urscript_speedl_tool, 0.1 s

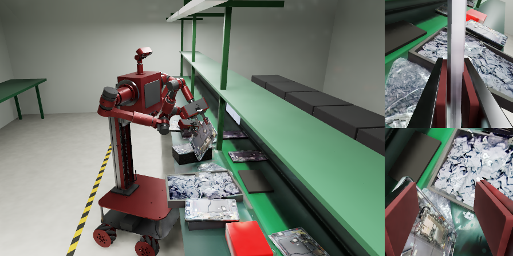R 67 549 1572, 47 81 -36, -78 19 -59, 42. L 30 686 1749, 42 31 -85, -83 -25 -50, 8. Camera 911, 0 34 94, 100 0 0

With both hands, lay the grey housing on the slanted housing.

speedl(in_tool([0.005, 0.043, 0.037, 0.14, -0.11, 0.03]), a=5) # right
rq_move(139) # right
speedl(in_tool([-0.011, -0.008, -0.030, -0.01, 0.03, -0.15]), a=5) # left
rq_move(255) # left
